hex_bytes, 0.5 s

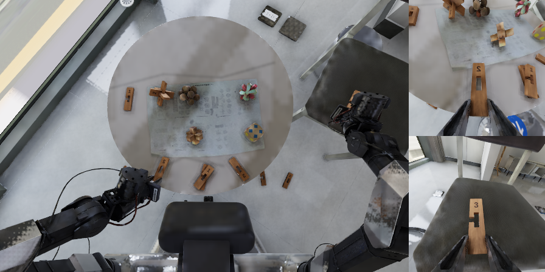R 471 652 180, 46 73 50, 84 -18 -51, 25. L -175 674 -43, 28 91 32, 94 -19 -28, 24. Camera 1161, -2 99 15, 100 2 0

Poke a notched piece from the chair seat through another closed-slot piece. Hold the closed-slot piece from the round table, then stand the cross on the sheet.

71664555F8D2A9C46CFFF95191174A74C5BF406FFF
